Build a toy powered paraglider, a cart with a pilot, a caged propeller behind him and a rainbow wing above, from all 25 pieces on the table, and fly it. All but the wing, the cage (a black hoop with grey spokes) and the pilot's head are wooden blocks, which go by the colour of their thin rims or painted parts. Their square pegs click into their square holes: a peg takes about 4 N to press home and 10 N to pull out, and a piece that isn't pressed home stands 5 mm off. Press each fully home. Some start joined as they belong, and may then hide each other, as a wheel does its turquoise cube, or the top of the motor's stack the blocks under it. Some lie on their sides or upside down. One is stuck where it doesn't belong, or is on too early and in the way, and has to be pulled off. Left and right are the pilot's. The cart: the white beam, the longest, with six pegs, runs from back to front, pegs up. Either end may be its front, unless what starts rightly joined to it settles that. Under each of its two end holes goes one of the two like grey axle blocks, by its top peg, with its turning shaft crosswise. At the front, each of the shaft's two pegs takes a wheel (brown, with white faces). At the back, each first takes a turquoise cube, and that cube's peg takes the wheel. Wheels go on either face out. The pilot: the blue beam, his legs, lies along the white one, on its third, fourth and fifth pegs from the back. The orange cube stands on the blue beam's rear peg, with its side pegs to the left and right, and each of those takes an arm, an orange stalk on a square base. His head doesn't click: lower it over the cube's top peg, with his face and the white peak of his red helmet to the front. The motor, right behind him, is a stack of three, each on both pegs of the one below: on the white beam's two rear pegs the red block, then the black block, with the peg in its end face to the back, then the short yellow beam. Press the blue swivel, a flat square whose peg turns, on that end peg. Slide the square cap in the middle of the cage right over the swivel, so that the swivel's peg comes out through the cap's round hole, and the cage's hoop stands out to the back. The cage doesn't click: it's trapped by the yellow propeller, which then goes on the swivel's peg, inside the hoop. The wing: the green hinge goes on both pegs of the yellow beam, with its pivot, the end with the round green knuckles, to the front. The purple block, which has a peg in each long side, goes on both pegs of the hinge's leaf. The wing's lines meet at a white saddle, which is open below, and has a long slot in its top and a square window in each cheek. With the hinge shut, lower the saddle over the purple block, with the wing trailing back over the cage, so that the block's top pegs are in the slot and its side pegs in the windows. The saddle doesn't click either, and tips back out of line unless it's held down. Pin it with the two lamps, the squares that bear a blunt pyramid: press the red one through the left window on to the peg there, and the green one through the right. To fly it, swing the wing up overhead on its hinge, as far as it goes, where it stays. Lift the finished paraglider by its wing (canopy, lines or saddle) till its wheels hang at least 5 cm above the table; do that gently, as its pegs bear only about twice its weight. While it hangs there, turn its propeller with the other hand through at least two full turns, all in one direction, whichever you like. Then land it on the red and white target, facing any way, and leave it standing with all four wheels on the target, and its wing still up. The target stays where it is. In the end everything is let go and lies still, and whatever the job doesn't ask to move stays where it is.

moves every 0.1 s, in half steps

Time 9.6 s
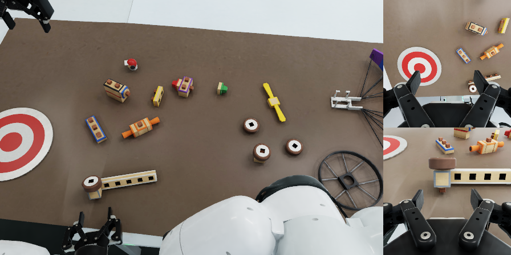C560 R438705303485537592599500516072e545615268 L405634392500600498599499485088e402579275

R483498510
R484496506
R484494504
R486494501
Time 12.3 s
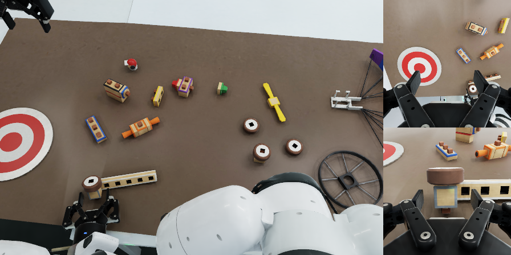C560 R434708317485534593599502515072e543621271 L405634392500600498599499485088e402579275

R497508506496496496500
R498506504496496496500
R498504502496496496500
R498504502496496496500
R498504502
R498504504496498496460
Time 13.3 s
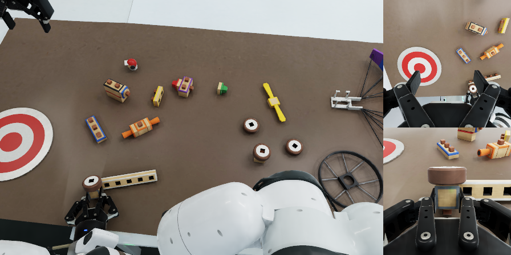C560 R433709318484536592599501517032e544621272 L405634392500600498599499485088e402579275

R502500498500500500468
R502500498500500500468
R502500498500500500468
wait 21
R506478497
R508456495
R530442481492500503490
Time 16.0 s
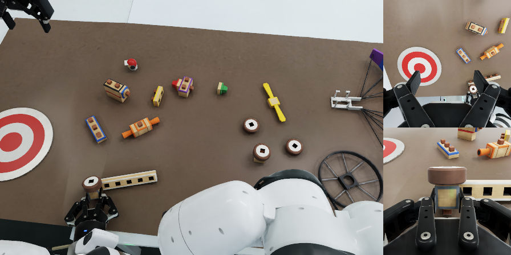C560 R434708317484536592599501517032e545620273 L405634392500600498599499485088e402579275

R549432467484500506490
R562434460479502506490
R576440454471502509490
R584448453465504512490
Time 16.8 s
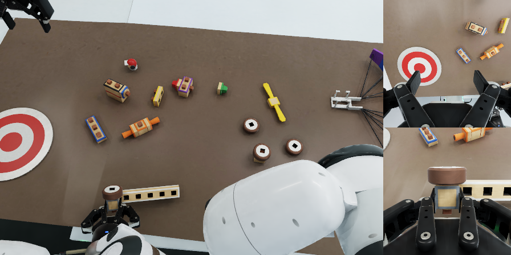C560 R452699306484560578599511512032e564598272 L405634392500600498599499485088e402579275

R579460466467512515490 L520508496
R581458464465516516490 L542516494500504498500
R571458469469514515490 L547520491
R568454475472514517490 L567528489502508496500
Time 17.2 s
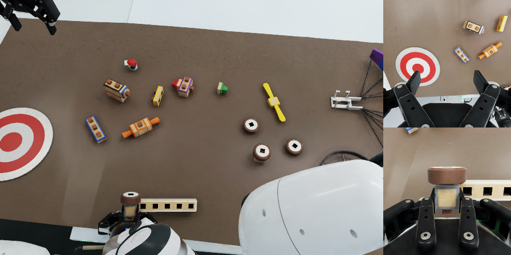C560 R464697301486573567599517503032e575589267 L409635392500600497598500482088e403579275

R566452477473514515490 L581532488503510494500
R566450477473514515490 L593536483505514491500
R547448485483510512490 L575526482505510491500
R545444489485512514490 L574526476505510491500
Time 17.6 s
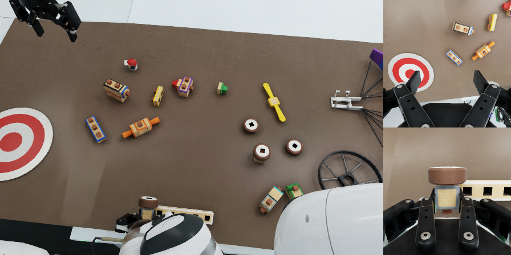C560 R475697298488582557598520493032e585583257 L420640392502600497597498475088e404579274

R547444487483514514490 L578526474507512491500
R549442485482514516490 L588530473507516489500
R534440495489510515490 L574524474505514491500
R536434500492512517490 L576526472505514491494
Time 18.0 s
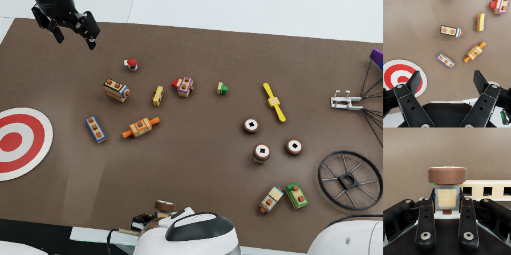C560 R485696295491588547597519482032e590579243 L431645390504600499595496469088e405579273

R538434500488516519490 L578528474507516489494
R542434496484516522490 L588532473507518489494
R524432496490512521490 L570526475507516491500
R525432493492512521490 L572526475505518491500
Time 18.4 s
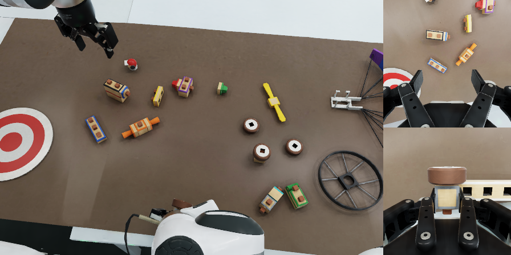C560 R495695295493592539594520471032e596579233 L442649388507600500592494462082e406579272

R527432491488514521490 L576526474507518489500
R535434490484516522490 L586530473507520489500
R523436494490512521490 L570524477507516491500
R528436495490512521490 L572526477505518491495
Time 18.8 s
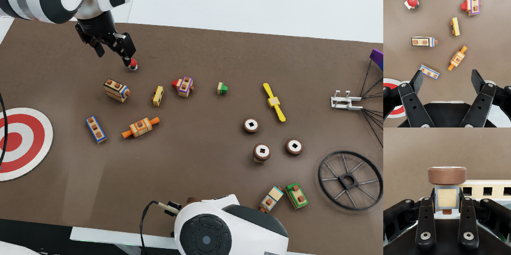C560 R503693295492594532589521460032e602579226 L453654386509600502589493454082e407579271

R531436493488516521490 L576528476507518489495
R541436492484518522490 L584532477507520489495
R527438493488514519490 L570528481505516491500
R530436495488514521490 L572530481505518491500
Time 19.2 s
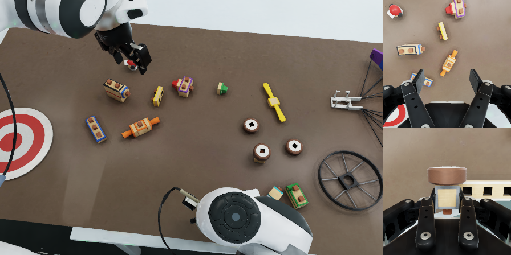C560 R512691296491596525583521449032e609579222 L464658383512599504584492447077e408579271

R532438495488514521490 L579532484505518489500
R538438496484518524490 L589538485505520489500
R526440495488512521490 L573534489505516491500
R526438497490514523490 L577536490505518491500
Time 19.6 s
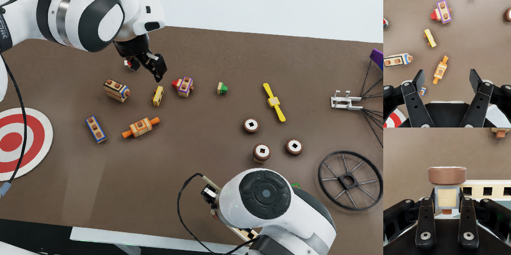C560 R520690298490598519577520440032e614580218 L473661381515599505580491441077e409579271

R528438499488514525490 L581538490505518491500
R534438503487518527490 L591542489505520489500
R522440502490512525490 L575536490503516492500
R522440504490514525490 L577536490503518492500
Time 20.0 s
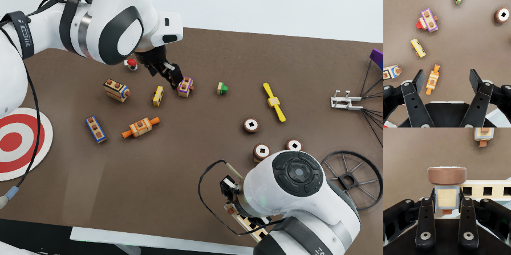C560 R530688300486598514568520429032e620582214 L485667379518598507574491433077e412580274

R525440506491516527490 L581538490505518491500
R531440511489518529490 L591540489507520489500
R521440512493512527490 L577534490505516491500
R524440518493514529490 L577538490505516491500
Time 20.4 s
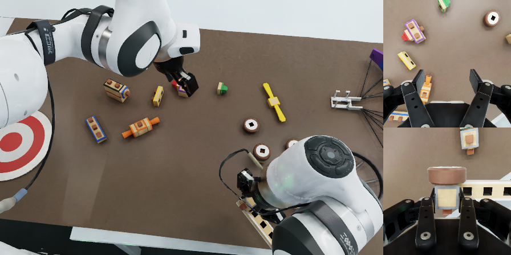C560 R537687302481598509559519422032e624584212 L496672378521597508568491427077e414580278

R526440523493516531490 L579538490505518491500
R535438531491518531490 L590542491507520491500
R525440526495514529490 L576536492505518493500
R525440530495514531490 L578538492505518493500
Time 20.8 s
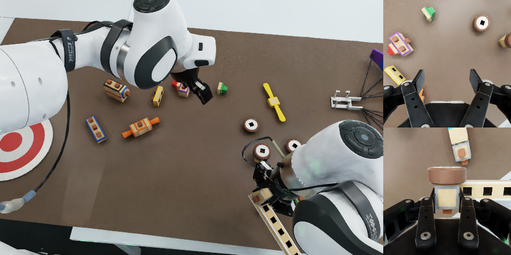C560 R544686305475597506550518415032e627585209 L506677376524597509562492422077e417582281

R523440532495516533490 L580538496507518493500
R532440537493518535490 L590540497507520493500
R521440532497514530490 L576532500508516495500
R524440536497514532490 L579536502508518495500
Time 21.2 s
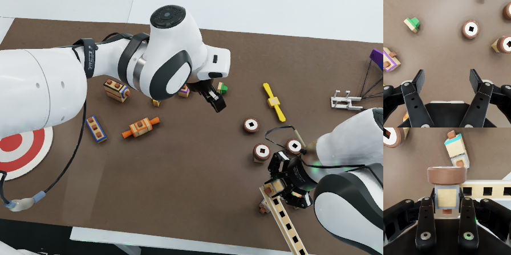C560 R552684310467594503539517409032e628586208 L518683373529595509555492417077e420584285

R522438540497516532490 L581540504510518497500
R529438547496518537490e508510483 L589544503512520497500
R520440540497514532490 L577538504510518497500
R523440546497512534490 L581542504510518497500
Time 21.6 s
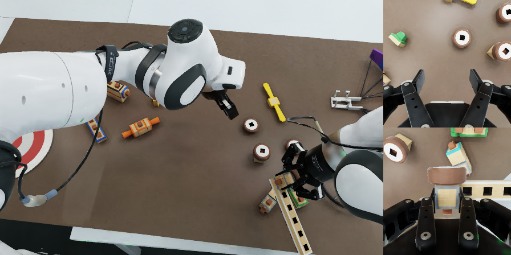C560 R559683314458591502529515405032e628587207 L528688372531594511548494413077e425587290

R524438554497514534490 L581544506510518495500
R528438561496516537490 L589548503512520495500
R520440558497512532490 L575540505510518497500
R523442570495512535490 L575548505510516497500
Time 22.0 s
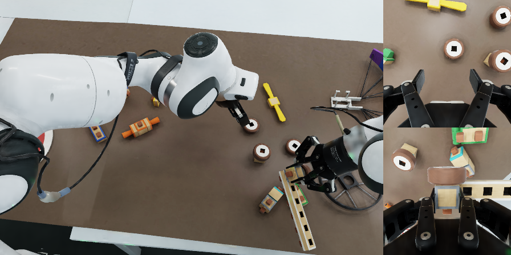C560 R565681318448585502519514403032e630587208 L538695370534594511541496409077e430591295

R528444582494514537490 L577554506510516497500
R533448589494514537490 L575556509510514497500
R542450602490516539490 L563558510508510497500
R547452610488516541490e481460606 L550556515506506497500
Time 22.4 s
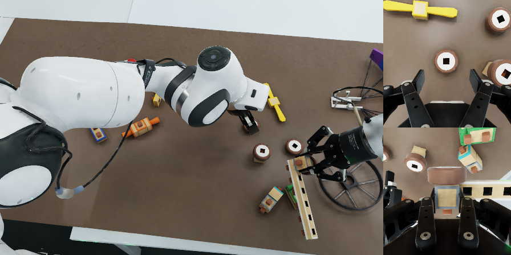C560 R571679324435576501510510401032e630585214 L546703369536593511535498407077e435595300

R541454604489514535490e478464605 L534544519506502499500
R539460607493510531490 L522526518
R534462603495508527490 L516512517
R530462597496506524490 L513502513
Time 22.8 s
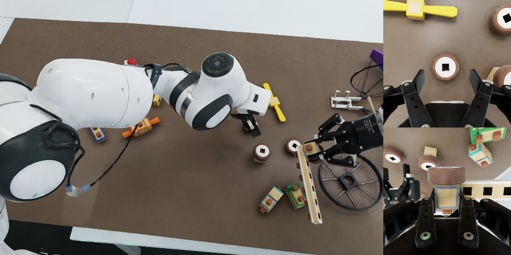C560 R577677333426567500503503400032e628581225 L548707370536593511534498406077e437598303

R525464590498506520490 L511498513
R516464583502504518490 L509500511
R510466575503504514490 L509500511
R507466570505502512490 L509502509
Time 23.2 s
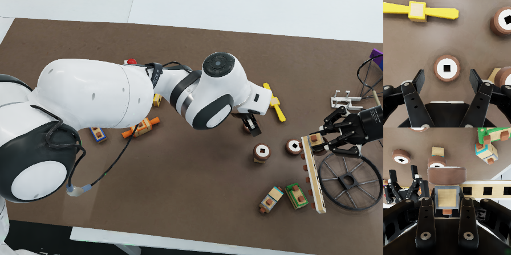C560 R580677338422563499501499400032e626579233 L548707371536593513534500406077e437598303

R507466566507502509490 L509502505
R506464564509502509490 L506502503
R506464564509502509490 L502502504
R506466564509502509490
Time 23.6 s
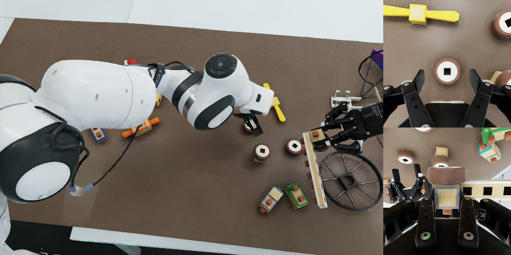C560 R581676341421561499500498400032e625579237 L550707371536592514535500406077e439599303

R504466560509502507490
R501468554509502507490
R499468550509500505490
R499468546509500507490
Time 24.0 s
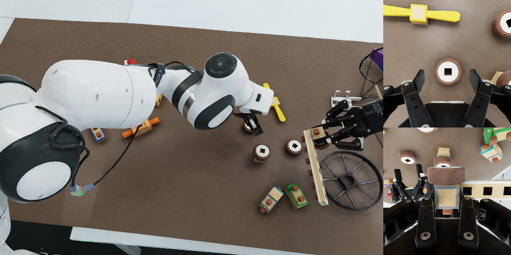C560 R582676342421561498500498400032e624579239 L550707372536592514535500406077e439599303

R499468546511502507490
R499468546511502507490
R500474540509502505490
R501484528
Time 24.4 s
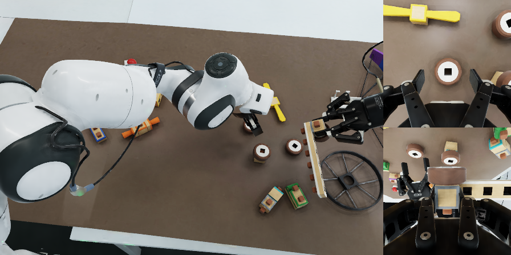C560 R582673347419559501500501400032e624578240 L550707372536592514535500406077e439599303

R499492514
R498498504
hold
R500500496
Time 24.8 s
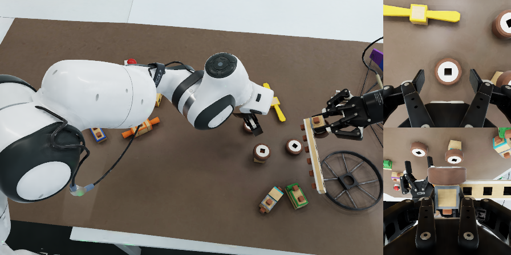C560 R582672348419559501500502400032e624578242 L550707372536592514535500406077e439599303

R500500496
R500500496
R500500496
R500500496
R500500496
R500500496
R500500496
R500500496
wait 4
R502496498
R502496498
L500508496
L502518496
L504526498
L506532497
L510534501
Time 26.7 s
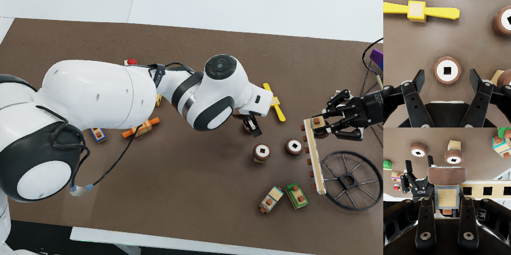C560 R582672348419559502500502400032e624578241 L549709371535593513535500406077e439600303

L510536503
L510530503
L512528503
L513526505
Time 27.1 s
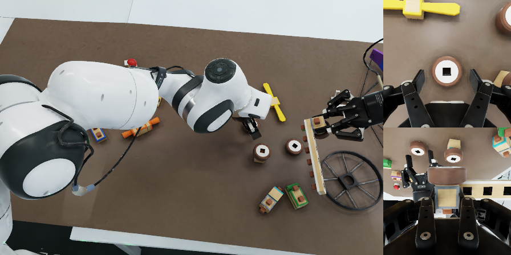C560 R582672348419558502499502400032e624578241 L549712371535593513534500406077e439601304

L513524505
L513518505
L511514505
L511510505
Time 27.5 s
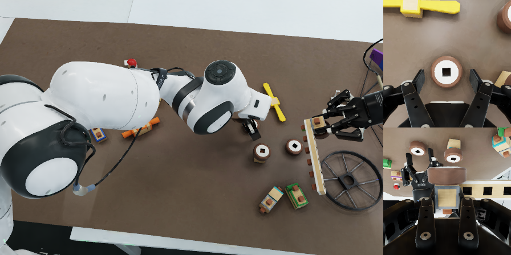C560 R582672348419558502499502400032e624578241 L550713371536593513534500406077e440602305

L511510505
L511510505
L511510505
L509508505
L509504505
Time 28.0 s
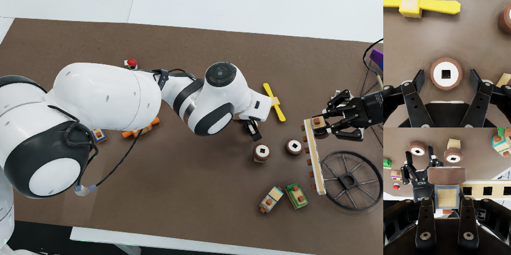C560 R582672348419558502500502400032e624578241 L550714371536592513535500406077e441602305

L505500506500500500460
L502498504500500500460
L500498502500500500460
L498500500498500500460
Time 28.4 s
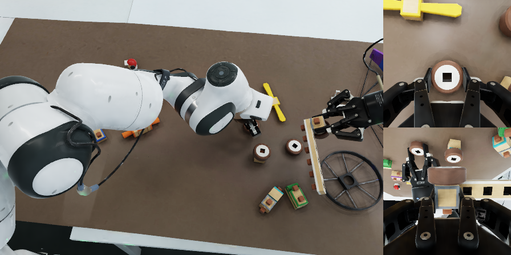C560 R582672348419558502499502400032e624578241 L551714372536592514535500406052e441603305

L498500498498500500460
L498500498498500500460
L498500498498500500460
hold
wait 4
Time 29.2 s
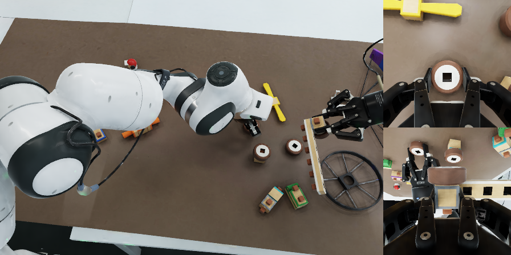C560 R582672348419558502499502400032e624578241 L551714372536592514535500406052e441603305

hold
hold
hold
hold
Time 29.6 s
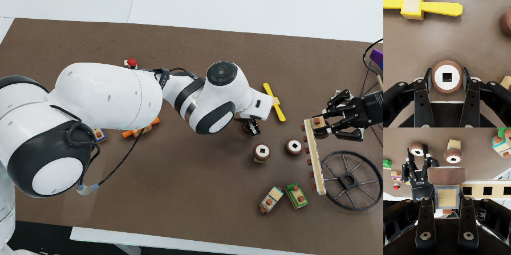C560 R582672348419559502500502400032e624578241 L551714372536592513535500406052e441603305

hold
hold
L500476498
L500452498
L498422498500504502490
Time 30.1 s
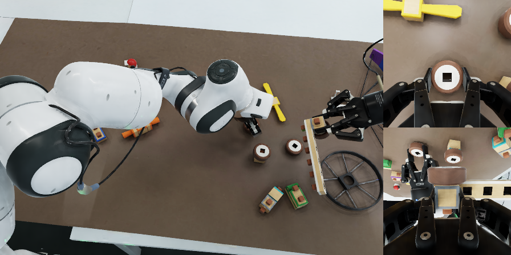C560 R582672348419559502500502400032e624578241 L551714372536592513535499406052e441603306

L494398499501508506490
L490398497501510508490
L481394496499518510490
L473396495499526512490
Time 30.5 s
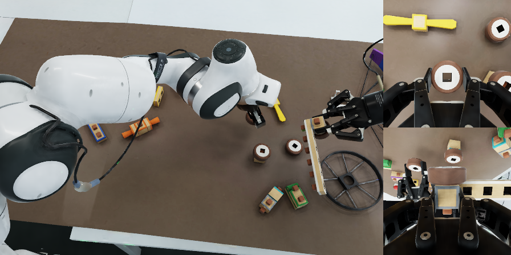C560 R582672348419559502500502400032e624578241 L551699372533594510530499405052e438599303

L472400497497530512490
L468398499501532508490
L468398499502532502490
L466400499504532498490
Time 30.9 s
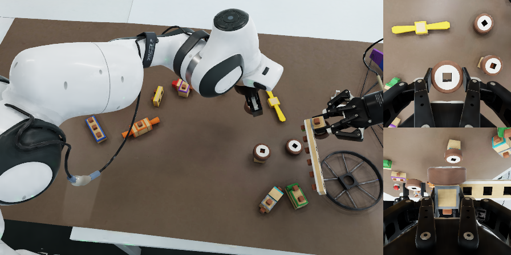C560 R582672348419559502499502400032e624578241 L548685372530595504515499401052e434595301

R487496513 L462400498507530491490
R476492524504500500490 L458400498513526487490
R465486536 L453402497514524482490
R447482554508500501490 L445408493518520480490
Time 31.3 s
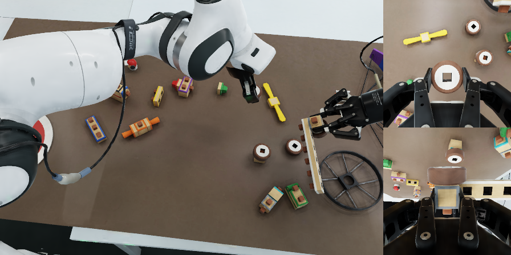C560 R581672348420560502500503400032e624578241 L545672373537593502503501400052e429591298

R431478569512500503490 L439410492520516478490
R420480580514500503490 L437412494524512477490
R414488585514500503490 L431416495526510477490
R414494587516498502490 L429420495526508477490
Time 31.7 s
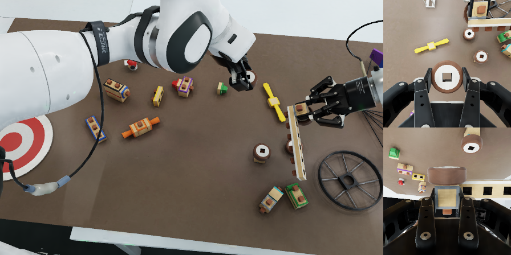C560 R570668357420560506499509400032e621578245 L539656374551586505495509401052e421585288

R414496587518498502490 L427422495526506477490
R437500569514498503490 L437446496520502484490
R437502569516498502490 L432450499520502484490
R433502571517498504490 L428450501522502482490
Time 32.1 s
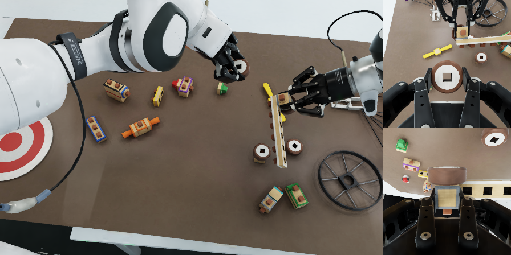C560 R561668365421560509499515401032e616578251 L533646374561578509492517402052e417581278

R423502578520498504490 L418444506524502479490
R436502565517498504490 L426458505521500486490
R430508565516498502490 L424472506521498488490
R427510570518498502490 L424486506521498486490
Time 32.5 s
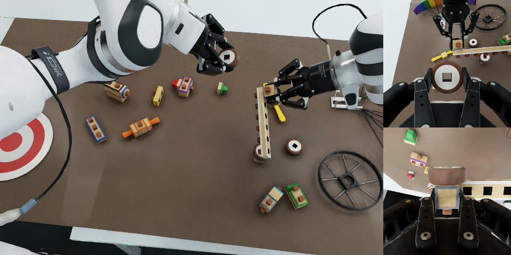C560 R552669372420559513499520402032e611579257 L525640376569571513492525404052e413579270

R417510577520498502490 L417494510520498484490
R432510563516496502490 L428500507517498490490
R428512562516496500490 L442520508517498490490
R422512564518498502490 L457536508517498488490
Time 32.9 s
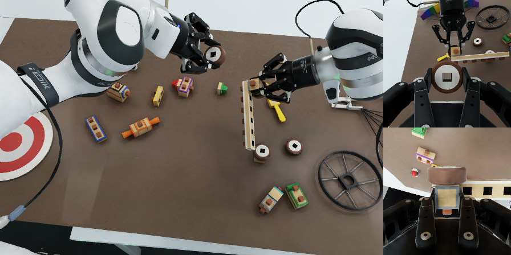C560 R543671379421559516500526403032e605580262 L518640378575564516493532406052e411579267

R414510569522498502490 L465550512518498484490
R427510558518498502490 L469546509515498490490
R428504547516498500490 L485548512514496495490
R434498541514498501490 L500544516510496497490
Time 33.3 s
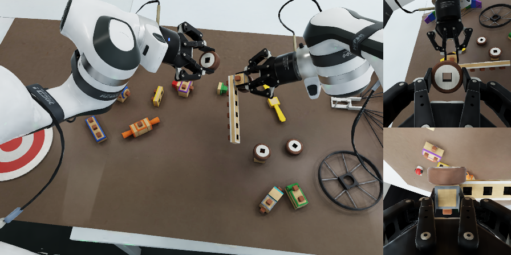C560 R535672384421558519500531405032e600582267 L516646379579558519495537407052e411579267

R437490536516498502490 L510546519508496497490
R441488532514498503490 L512546521508498499490
R448490527514498503490 L508540521506498499490
R458488520510498503490 L508530521506496499490
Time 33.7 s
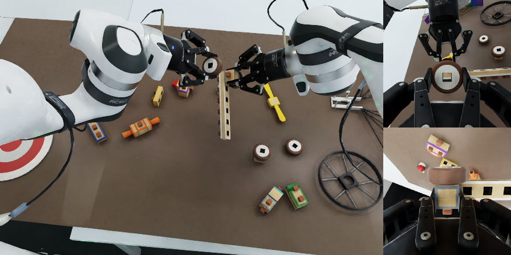C560 R528671387421558521501534406032e597583268 L518652380580557520495539408052e412579271

R465486516508498503490 L508522521506496499490
R469484513508500503490 L508518519506496501490
R473482511506500503490 L508518519506496501490
R471480507506500503490 L508518519504496502490
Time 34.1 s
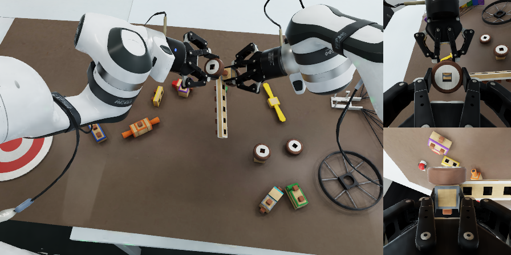C560 R526669388421558521501536407032e597583268 L519655382580556520496539408052e413580273

R472480505504500504490 L506518519504496502490
R476482504504500504490 L504514516504496502490
R478484504 L501510514506496501490
R482486504 L499506512506496501490
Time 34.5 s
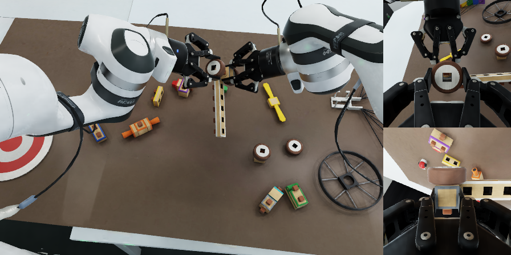C560 R524669388421558522502537407032e597583268 L520656382580556520496539408052e414580275

R482486504 L499504512506496501490
R484486504 L499504512506496501490
R484486504 L497504512506496501490
R484488504 L499504508
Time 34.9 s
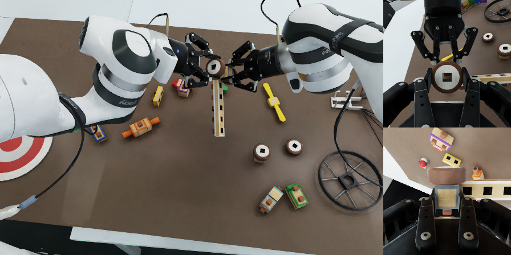C560 R523668388421557522502538407032e596583268 L520657383580556522496541409052e414580275

R490492503 L499502506
R496496502 L496500504
L496500502
R504500502
